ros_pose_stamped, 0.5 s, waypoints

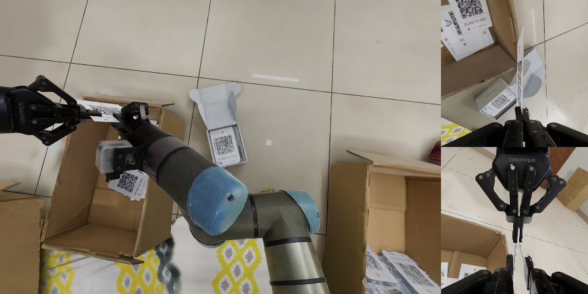R 654 175 353, 49 75 -44, 84 -28 47, 16. L 664 228 363, 22 -59 -78, 84 -29 45, 2. Camera 548 -55 711, 14 1 -99, 2 -100 -1
right_pose: {position: {x: 0.6538, y: 0.1748, z: 0.3528}, orientation: {x: -0.608, y: -0.590, z: -0.518, w: 0.119}}
right_gripper: {position: 0.0164}
left_pose: {position: {x: 0.6645, y: 0.2275, z: 0.3629}, orientation: {x: 0.799, y: 0.502, z: -0.066, w: 0.325}}
left_gripper: {position: 0.0016}

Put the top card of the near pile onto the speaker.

right_pose: {position: {x: 0.6565, y: 0.1783, z: 0.3481}, orientation: {x: -0.608, y: -0.590, z: -0.519, w: 0.118}}
right_gripper: {position: 0.0000}
left_pose: {position: {x: 0.6647, y: 0.2275, z: 0.3629}, orientation: {x: 0.798, y: 0.502, z: -0.066, w: 0.325}}
left_gripper: {position: 0.0000}
